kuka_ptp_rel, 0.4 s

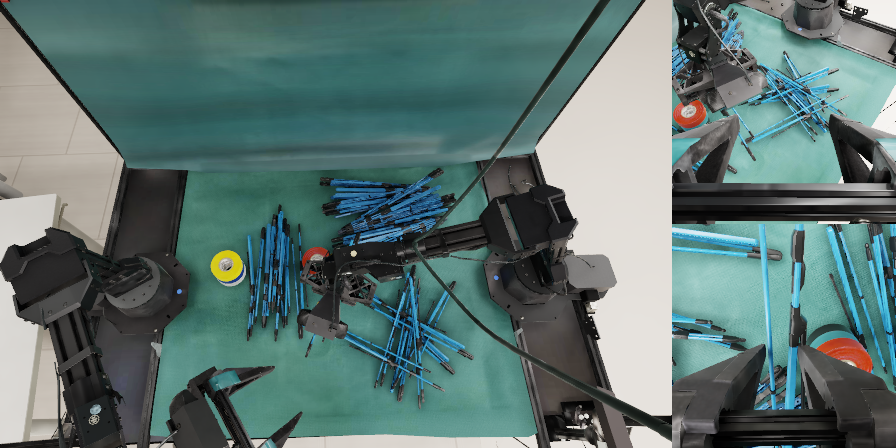R joints 6 24 -10 -2 72 -62, -45 9 130, 3 6 -100, 36 93 7, 20. L joints -60 12 -16 64 94 -88, -258 96 365, 49 -76 -43, -84 -55 1, 70. Camera -287 19 980, 43 -2 -90, -4 -100 0

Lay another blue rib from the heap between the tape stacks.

R: PTP_REL {A1 -3.14, A2 5.31, A3 -8.19, A4 -0.82, A5 -0.57, A6 -8.00}
R: GRIP(0.0)
L: GRIP(70.2)
